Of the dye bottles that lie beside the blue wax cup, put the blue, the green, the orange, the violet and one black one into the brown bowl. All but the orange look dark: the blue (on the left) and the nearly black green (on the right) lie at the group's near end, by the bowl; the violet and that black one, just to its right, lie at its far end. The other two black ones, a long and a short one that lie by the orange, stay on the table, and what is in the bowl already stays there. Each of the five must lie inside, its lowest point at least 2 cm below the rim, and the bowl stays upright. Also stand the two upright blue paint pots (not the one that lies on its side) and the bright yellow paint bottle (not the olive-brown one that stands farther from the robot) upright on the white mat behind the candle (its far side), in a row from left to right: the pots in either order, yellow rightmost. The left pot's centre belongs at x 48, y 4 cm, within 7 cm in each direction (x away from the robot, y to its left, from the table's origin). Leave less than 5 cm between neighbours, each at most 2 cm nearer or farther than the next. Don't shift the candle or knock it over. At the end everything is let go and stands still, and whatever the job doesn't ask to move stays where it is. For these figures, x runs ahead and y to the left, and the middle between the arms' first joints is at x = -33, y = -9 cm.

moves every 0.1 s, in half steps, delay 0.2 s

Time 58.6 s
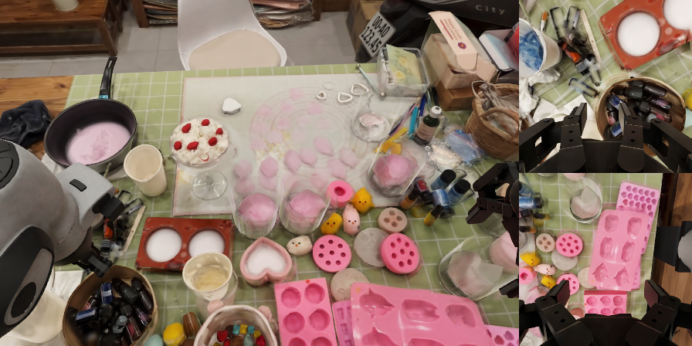C557 R566609290501600496509496400085e576520176 L423647304488598512588516455038e428513206

L493522527509464489500
L487540522509464489500
L482548517509466489500
L483552513507468490500
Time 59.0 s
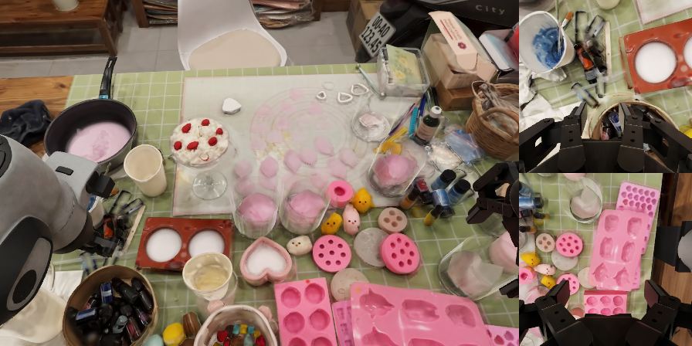C557 R566609290501600496509496400085e576520176 L422651310491598516598512481038e425514213

L485544513506472492500
L489534511507478494500
L491526511505484495500
L491524505503486495500
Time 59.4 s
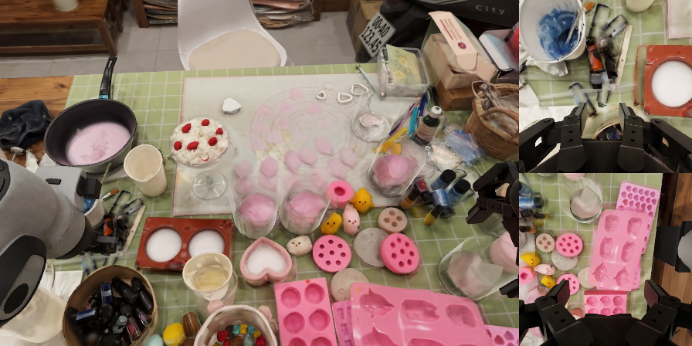C557 R566609290501600496509496400085e576520176 L418660312493598519600506503038e418517223

L493520506503488495500
L496516507503490497500
L495516505503492497500
L497510503
